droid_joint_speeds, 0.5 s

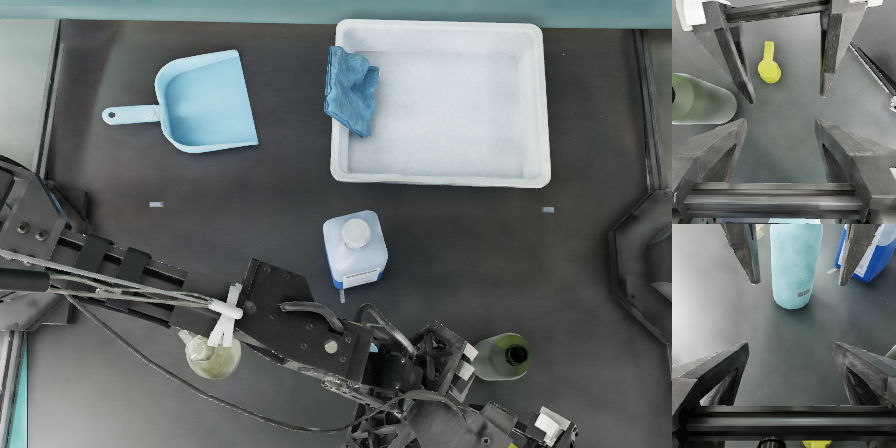R joints 62 20 29 110 -72 -45, -214 -133 93, 47 77 -44, 86 -51 3, 64. L joints -16 28 -14 -9 43 26, -191 -100 139, -26 -50 -83, -80 59 -10, 52. Camera -160 5 803, 26 1 -97, 2 -100 -1

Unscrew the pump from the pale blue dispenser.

[-0.30, 0.17, -0.23, -0.04, 0.02, -0.08, 0.00, 0.15, -0.18, 0.14, -0.41, 0.20, 0.64, 0.20]
